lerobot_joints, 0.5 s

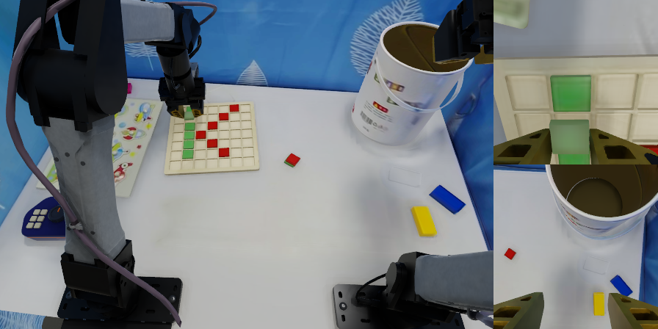R joints -12 77 97 -84 -5 -10, 274 -270 301, 45 1 -90, 0 -100 -1, 44. L joints -8 124 93 -56 -1 -13, 418 175 26, 6 1 -100, 9 -100 -1, 23. Camera -81 6 554, 55 3 -83, 4 -100 -1
{"right_j1.pos": -11.7, "right_j2.pos": 77.0, "right_j3.pos": 96.7, "right_j4.pos": -83.9, "right_j5.pos": -5.4, "right_j6.pos": -9.9, "right_grip.pos": 46, "left_j1.pos": -8.2, "left_j2.pos": 123.5, "left_j3.pos": 92.8, "left_j4.pos": -56.1, "left_j5.pos": -0.7, "left_j6.pos": -13.1, "left_grip.pos": 24}

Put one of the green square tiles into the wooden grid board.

{"right_j1.pos": -11.7, "right_j2.pos": 77.0, "right_j3.pos": 96.7, "right_j4.pos": -83.9, "right_j5.pos": -5.4, "right_j6.pos": -9.9, "right_grip.pos": 48, "left_j1.pos": -8.2, "left_j2.pos": 123.9, "left_j3.pos": 92.6, "left_j4.pos": -56.0, "left_j5.pos": -0.7, "left_j6.pos": -13.1, "left_grip.pos": 22}
